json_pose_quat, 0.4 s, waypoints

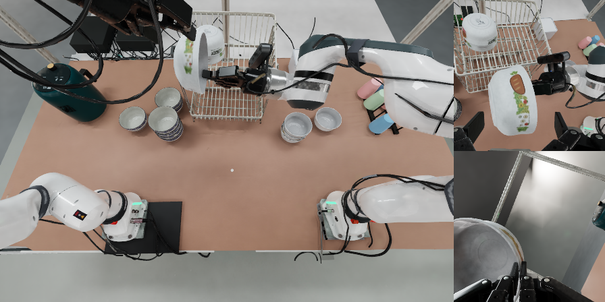R 337 81 536, 1 98 21, 40 19 -90, 7. L 277 119 692, 38 -43 -82, -34 -89 30, 89. Camera -55 18 936, 36 1 -93, -1 -100 -2
{"right": {"position": [0.337, 0.081, 0.536], "rotation": [0.762, -0.614, -0.123, -0.164], "gripper": 0.007}, "left": {"position": [0.277, 0.119, 0.692], "rotation": [0.194, 0.945, -0.135, 0.227], "gripper": 0.089}}

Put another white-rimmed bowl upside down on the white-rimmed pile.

{"right": {"position": [0.346, 0.089, 0.535], "rotation": [0.762, -0.613, -0.115, -0.174], "gripper": 0.000}, "left": {"position": [0.281, 0.122, 0.683], "rotation": [0.203, 0.946, -0.115, 0.225], "gripper": 0.090}}
